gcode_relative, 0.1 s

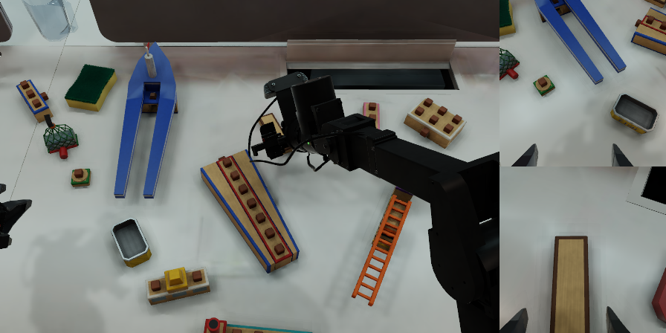R 545 -55 50, 64 30 -71, 43 -90 1, 52. L 306 322 188, 67 -37 -64, -48 -88 1, 47. Camera -3 -8 719, 57 2 -82, 3 -100 0

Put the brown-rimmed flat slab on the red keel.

T1 G91 G1 X3.3 Y1.9 Z-3.6 A-0.1 B-0.5 C0.1 S51.5
T2 G91 G1 X0.0 Y0.0 Z0.0 A0.0 B0.0 C0.0 S47.5
